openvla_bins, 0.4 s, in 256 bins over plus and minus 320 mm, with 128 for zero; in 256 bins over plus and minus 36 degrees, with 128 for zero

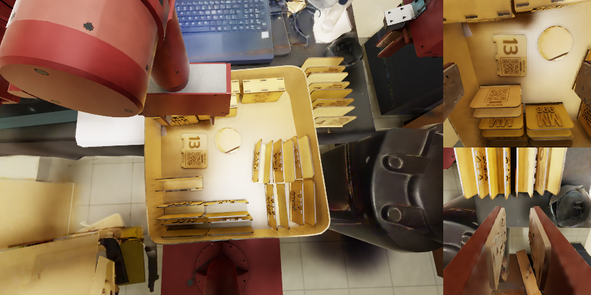R 316 -193 402, 0 21 98, -3 -98 21, 15. L -59 -57 398, 0 20 98, 100 -1 0, 74. Base. Head 0 78. Camera 559, 0 -21 -98

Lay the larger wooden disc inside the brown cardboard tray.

128 128 128 128 128 128 45 91 126 122 128 128 127 255 128 128 128 128 128
